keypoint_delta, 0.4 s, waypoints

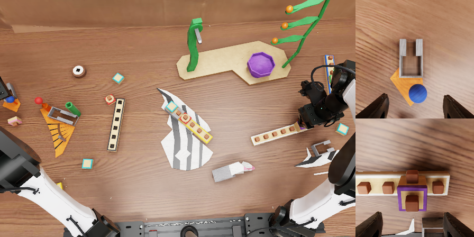R 422 806 285, -1 100 -1, 96 1 28, 56. L -591 781 379, -25 86 45, 88 0 48, 51. Camera 888, 0 94 34, 100 0 0

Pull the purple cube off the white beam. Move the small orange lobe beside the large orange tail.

R500501501504501501496501499 L503525502499503493507503497
